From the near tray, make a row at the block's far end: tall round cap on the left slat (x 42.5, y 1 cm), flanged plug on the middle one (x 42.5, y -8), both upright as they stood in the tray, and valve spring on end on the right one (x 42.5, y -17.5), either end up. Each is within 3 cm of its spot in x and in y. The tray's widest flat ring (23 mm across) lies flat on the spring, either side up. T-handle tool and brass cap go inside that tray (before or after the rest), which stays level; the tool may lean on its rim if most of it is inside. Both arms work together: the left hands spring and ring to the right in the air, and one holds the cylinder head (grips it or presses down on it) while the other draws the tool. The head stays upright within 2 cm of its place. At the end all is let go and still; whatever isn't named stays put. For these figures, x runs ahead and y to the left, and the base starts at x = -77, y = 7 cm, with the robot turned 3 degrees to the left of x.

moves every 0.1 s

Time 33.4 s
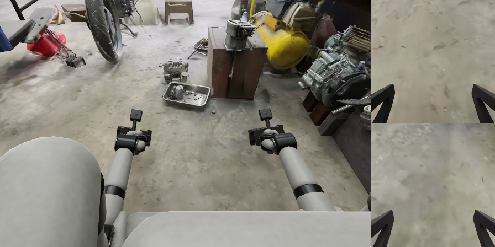C547 R582661379512567573598480502089e572606262 L442661379486567573598522498089e453607262

R496500495499499500460 L503499498500502500482 B500500503
R489499491497497501460 L505496497500503499482
R482494482496494501464 L512495492499506497490
R475496473493491501485 L517494489499509496500
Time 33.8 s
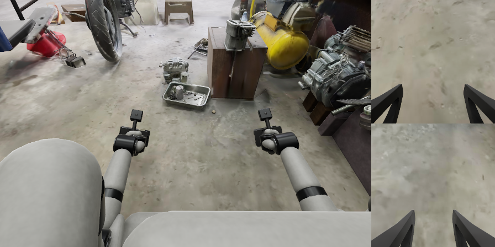C547 R580659375510570571598479507040e574607259 L445659377491567573598520493070e451607260

R478499477494492501500 L515496491499508497500
R480499476494493501500 L513498489499507498500
R477496473493492501500 L517495488499509497500
R471495470493490502500 L520494487498510496500
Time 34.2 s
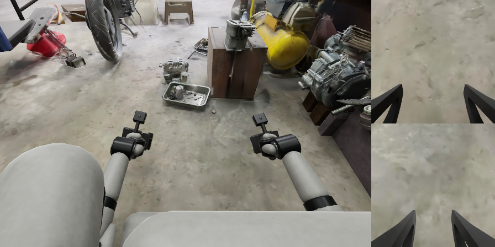C547 R572659365503576565596481518039e578607253 L450658373502569573597517482070e447607255

R480498479495493502500 L512497491498507497500
R482498478495493501500 L512496491499507497500
R476497473493492501500 L517495489499509496500
R469496468492490502500 L520494486499510496500
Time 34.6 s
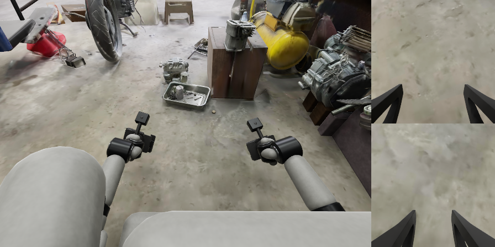C547 R565658356497581558594483529039e582606249 L455656369512569571595513471070e443606252

R480498479495493502500 L513497490499506497500
R482497479495493501500 L513496490499506497500
R477496473493492501500 L517495489498509496500
R469495468492490503500 L520493487498511496500
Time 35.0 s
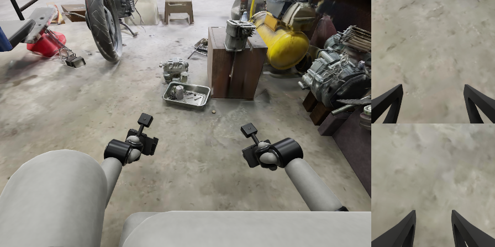C547 R560657348493585552592485537039e585605246 L460654365520570569592510463070e440605249

R479498478494493502500 L513496491499507498500
R482501478494493501500 L514496490499507497500
R477502474493491501500 L518495487499509496500
R472501472493490502500 L520493487499510496500
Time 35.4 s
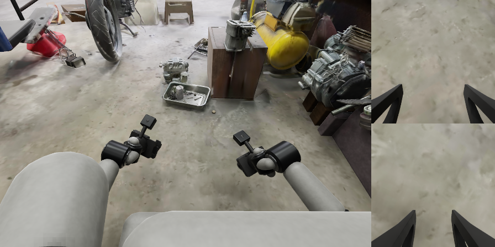C547 R552658338487589543588490547039e587604245 L465653361529571564588506453070e437603247

R482500482495494502500 L513495491499507498500
R486501487496495502500 L512495493499506498500
R484504486496495502500 L512495494500505497500
R483506485496494501500 L513495493500505497500
